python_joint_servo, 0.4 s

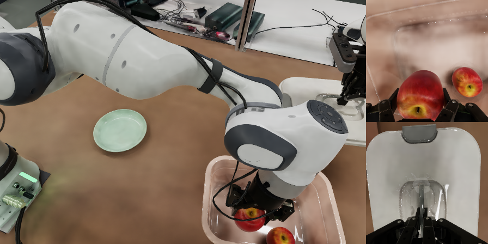R joints 28 -2 -9 -126 0 123 -83, 493 -360 241, 0 0 -100, 98 22 0, 8. L joints -60 55 -32 -65 16 107 -93, 120 -192 116, -18 7 -98, 12 -99 -10, 75. Camera -102 -99 733, 57 22 -79, 36 -93 0
right.servo_j([0.486, -0.030, -0.163, -2.198, -0.007, 2.152, -1.451])
right.gripper.move(0.008)
left.servo_j([-1.042, 0.958, -0.550, -1.138, 0.284, 1.873, -1.621])
left.gripper.move(0.075)

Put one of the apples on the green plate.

right.gripper.move(0.000)
left.servo_j([-0.957, 0.792, -0.587, -1.123, 0.194, 1.681, -1.554])
left.gripper.move(0.035)
